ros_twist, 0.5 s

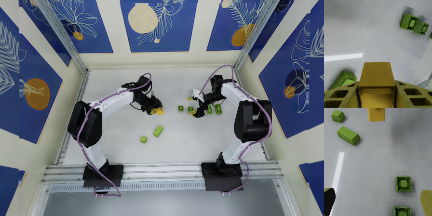R 319 -162 130, 0 78 -63, 100 -1 -1, 91. L 312 17 110, 1 -57 -82, 22 -80 55, 30. Camera -113 -5 851, 51 0 -86, -2 -100 -1

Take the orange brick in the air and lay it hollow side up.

right_twist: {linear: {x: -0.019, y: 0.089, z: 0.031}, angular: {x: 0.44, y: -0.04, z: 0.02}}
right_gripper: {position: 0.092}
left_twist: {linear: {x: -0.006, y: 0.005, z: 0.025}, angular: {x: -0.44, y: -0.07, z: -0.05}}
left_gripper: {position: 0.024}
